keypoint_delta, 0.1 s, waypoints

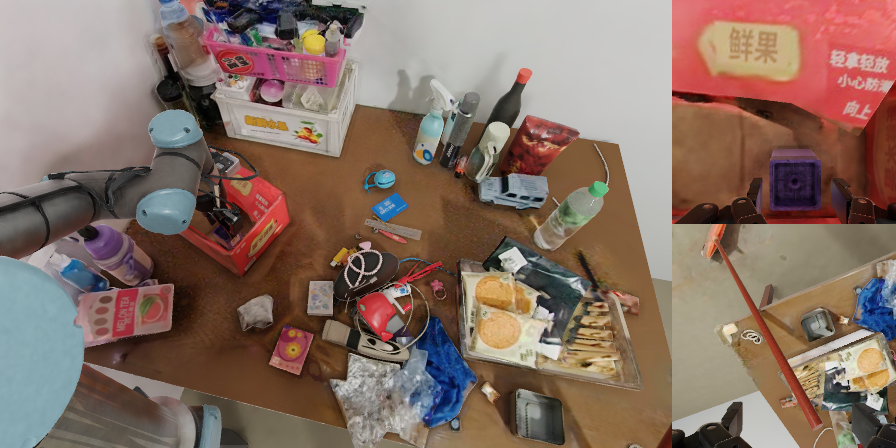R 388 375 -105, 28 88 38, -80 -1 61, 88. L -260 729 431, 0 100 -1, 82 0 -57, 59. Camera 809, 0 86 52, 100 0 0

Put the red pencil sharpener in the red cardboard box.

R500500500504500497496500503 L501470500503500498496499505
